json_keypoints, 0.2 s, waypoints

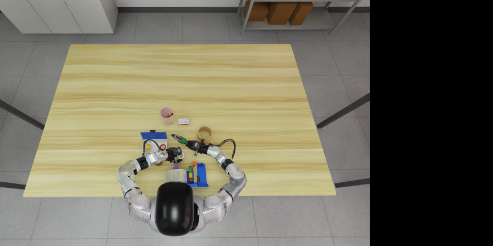R 336 -47 78, 41 83 -39, -91 36 -19, 20. L 286 3 20, 23 -59 -77, 93 36 1, 58. Camera 14 -26 1101, 40 0 -92, 0 -100 0
{"right": {"points": [287.1, -146.2, 125.0, 353.9, -54.2, 81.9, 317.6, -39.9, 74.4]}, "left": {"points": [257.6, 74.3, 112.6, 321.9, 17.0, 20.4, 249.4, -11.0, 20.0]}}

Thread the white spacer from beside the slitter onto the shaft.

{"right": {"points": [287.4, -146.0, 125.5, 344.8, -50.4, 80.0, 326.5, -43.3, 76.3]}, "left": {"points": [258.7, 71.7, 100.6, 319.9, 12.5, 8.8, 253.0, -12.9, 8.5]}}
